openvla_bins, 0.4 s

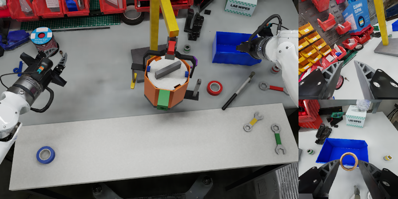R 368 -195 966, -4 -21 98, 100 4 5, 40. L -291 -153 853, 29 -73 62, 78 56 29, 27. Camera 899, 0 -44 -90

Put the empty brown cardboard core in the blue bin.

126 104 130 117 150 150 0 97 126 153 109 135 98 88
